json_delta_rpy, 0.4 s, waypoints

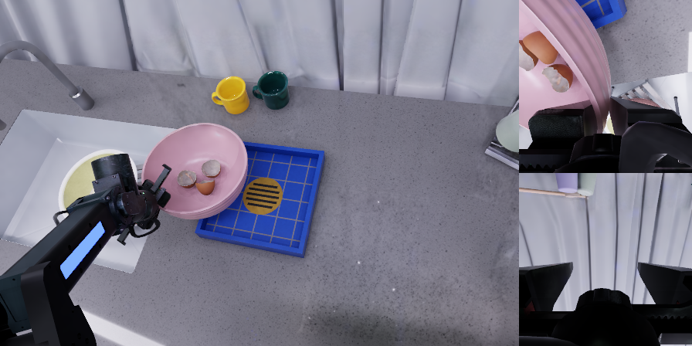R 248 -253 285, 100 -1 -5, 1 100 -1, 84. L 446 411 133, 42 16 -89, -79 54 -28, 9. Camera 157 4 850, 44 24 -87, 11 -97 -21

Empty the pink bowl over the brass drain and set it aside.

{"left": {"position": {"x": 20.8, "y": -48.5, "z": 15.7}, "rotation": {"roll": 0.0, "pitch": -3.8, "yaw": -8.0}, "grip": 0.00}}
